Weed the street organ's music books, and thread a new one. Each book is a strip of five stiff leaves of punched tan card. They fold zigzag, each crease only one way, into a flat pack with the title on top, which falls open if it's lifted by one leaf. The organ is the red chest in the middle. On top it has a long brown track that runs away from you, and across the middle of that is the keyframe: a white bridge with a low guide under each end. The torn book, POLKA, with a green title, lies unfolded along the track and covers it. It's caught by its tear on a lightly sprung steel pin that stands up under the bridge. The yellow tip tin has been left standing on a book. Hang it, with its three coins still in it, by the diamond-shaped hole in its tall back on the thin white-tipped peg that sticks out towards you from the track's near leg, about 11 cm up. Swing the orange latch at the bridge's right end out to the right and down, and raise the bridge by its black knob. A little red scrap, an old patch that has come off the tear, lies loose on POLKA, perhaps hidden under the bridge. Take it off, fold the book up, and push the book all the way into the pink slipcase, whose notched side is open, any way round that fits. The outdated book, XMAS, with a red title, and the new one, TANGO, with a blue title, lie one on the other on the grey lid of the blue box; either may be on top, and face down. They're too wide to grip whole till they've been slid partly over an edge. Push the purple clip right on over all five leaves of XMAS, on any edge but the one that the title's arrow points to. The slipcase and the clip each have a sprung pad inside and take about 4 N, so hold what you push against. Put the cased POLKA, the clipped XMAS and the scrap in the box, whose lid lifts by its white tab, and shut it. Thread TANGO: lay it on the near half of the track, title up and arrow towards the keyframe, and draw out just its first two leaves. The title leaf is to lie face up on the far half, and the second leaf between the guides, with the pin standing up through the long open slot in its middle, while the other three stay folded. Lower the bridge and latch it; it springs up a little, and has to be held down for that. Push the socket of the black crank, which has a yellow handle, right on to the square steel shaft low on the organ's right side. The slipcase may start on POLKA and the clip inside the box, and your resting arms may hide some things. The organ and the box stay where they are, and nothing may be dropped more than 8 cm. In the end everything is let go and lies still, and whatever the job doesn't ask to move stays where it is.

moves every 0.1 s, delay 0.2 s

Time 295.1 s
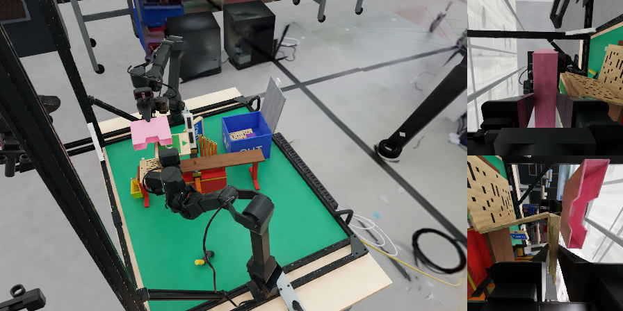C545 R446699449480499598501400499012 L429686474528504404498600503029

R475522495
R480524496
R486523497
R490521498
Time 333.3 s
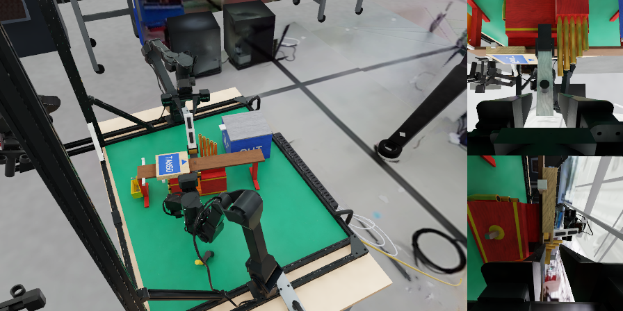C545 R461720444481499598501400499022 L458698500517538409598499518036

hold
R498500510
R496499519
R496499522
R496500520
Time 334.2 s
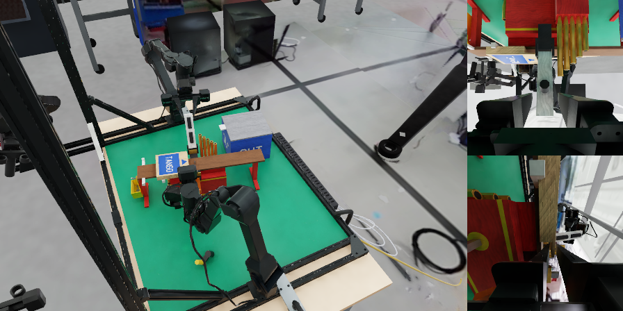C545 R459720453481498598502400499007 L458698500517538409598499518036

hold
hold
R501491501
R503481501
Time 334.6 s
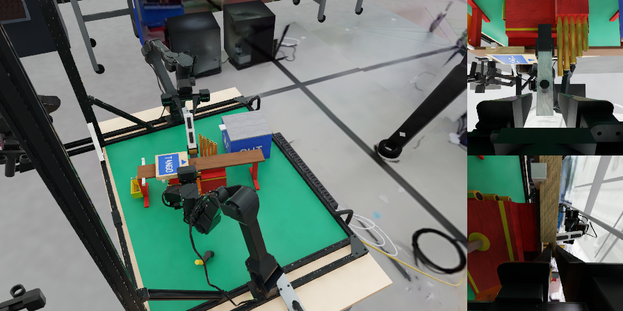C545 R459720453481499598501400499004 L458698500517538409598499518036

R506475501
R509472502
R515472502
R520471503
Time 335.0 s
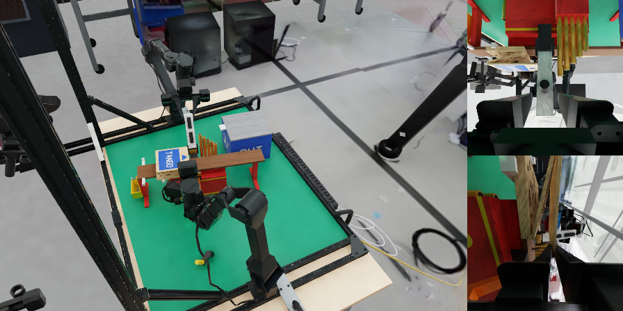C545 R461713453481499598501400499004 L458698500517538409598499518036

R527476505
R530480506
R533487506500500499496
R535492506
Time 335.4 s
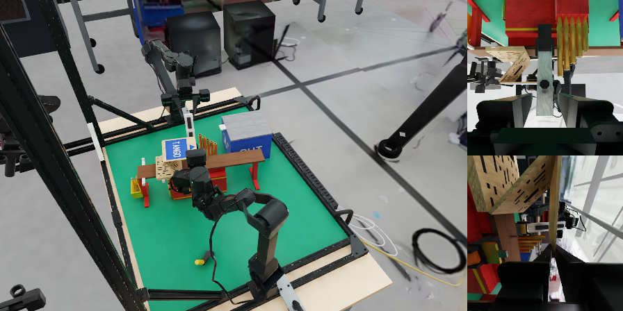C545 R470702455481499598502400499004 L458698500517538409598499518036

R536499507
R536505507
R535513506500500499496
R533519506
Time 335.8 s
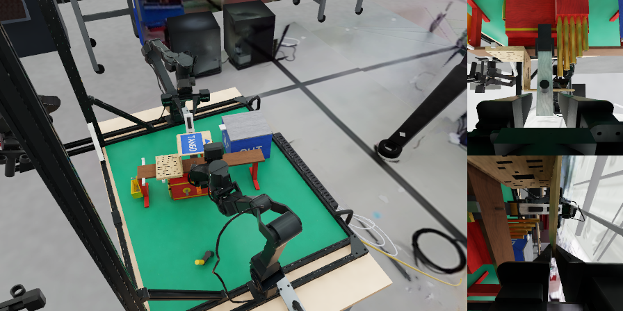C545 R484699458481498598502400499004 L458698500517538409598499518036

R529524506
R526528505
R520529504
R515528503
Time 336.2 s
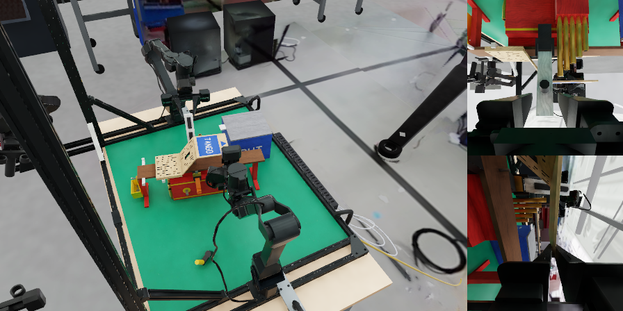C545 R497706460482498598503400498004 L458698500517538409598499518036

R511525502
R509523501
R505518501
R503516501
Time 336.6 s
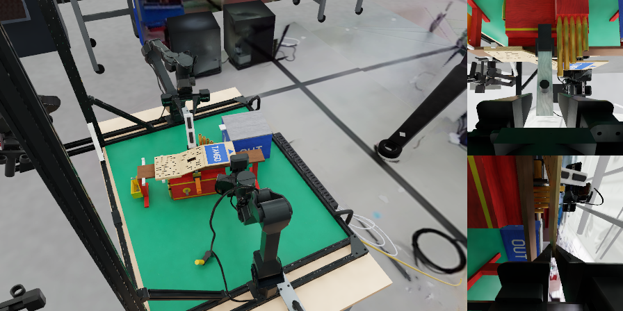C545 R503716461481499598502400499004 L458698500517538409598499518036

R501514500
R501514500
R502509500500500499514
R501503500501500499510
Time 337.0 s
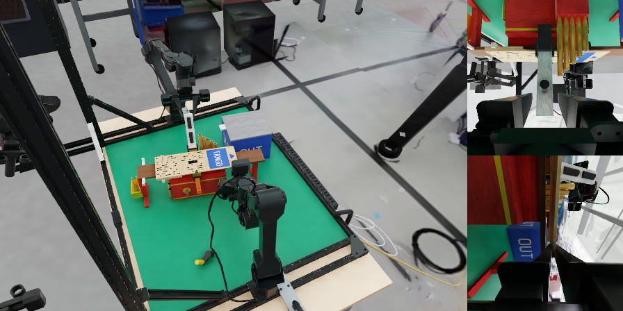C545 R504722462481499598502400499004 L458698500517538409598499518036

R500501500500500499507
hold
hold
hold
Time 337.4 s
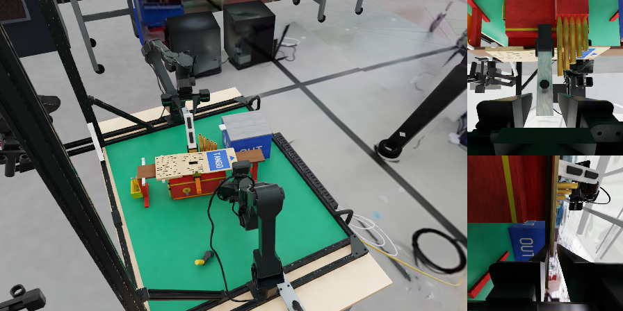C545 R504724462481498598501400499013 L458698500517538409598499518036

R502501492
R503501484
R504501481
R503501482
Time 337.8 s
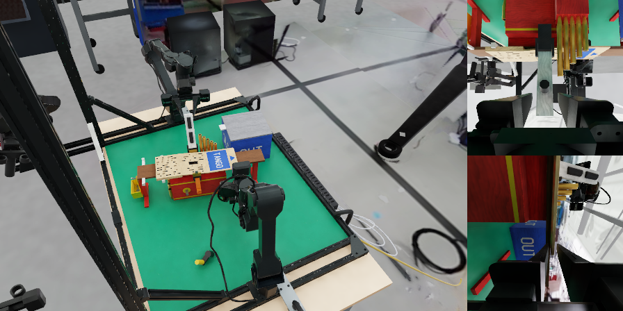C545 R504724460481499598501400499013 L458698500517538409598499518036

R502500490
R501500496
hold
hold
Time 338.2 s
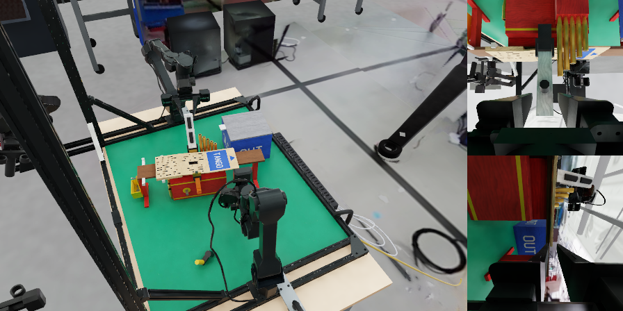C545 R505724454481499598501400499013 L458698500517538409598499518036

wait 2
R495502497498500507495 L502504490
R489504495496501514495 L504509480
R483507490493501523493 L505509477
R480509487492501528495 L504509480
R478510485491501531495 L502505488500500500494
